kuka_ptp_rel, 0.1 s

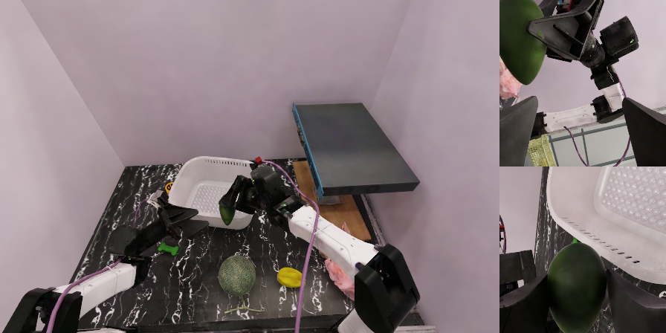R joints 35 93 74 -8 -13 50, 362 20 237, 58 67 -46, 17 -65 -74, 52. L joints -11 79 26 71 49 -101, 283 100 278, 48 -85 19, -14 14 98, 84. Camera -68 -53 856, 69 0 -73, -3 -100 -3

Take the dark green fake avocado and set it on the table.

R: PTP_REL {A1 -0.31, A2 -0.93, A3 -2.54, A4 3.75, A5 -1.42, A6 2.81}
R: GRIP(11.8)
L: PTP_REL {A1 -0.03, A2 -0.18, A3 -0.46, A4 0.36, A5 -0.31, A6 -0.36}
L: GRIP(85.2)
